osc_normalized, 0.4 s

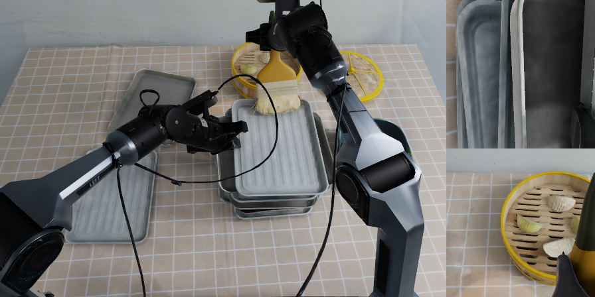R 556 -130 262, 71 2 -70, 3 -100 0, 31. L 346 -34 148, 26 -57 -78, 1 -80 60, 6. Camera -3 -2 727, 50 -1 -86, -2 -100 0

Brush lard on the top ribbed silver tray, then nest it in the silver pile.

[-0.411, -0.026, -0.006, -0.002, 0.003, -0.002, 1.00, -0.003, 0.002, 0.000, 0.000, 0.000, 0.000, 1.00]
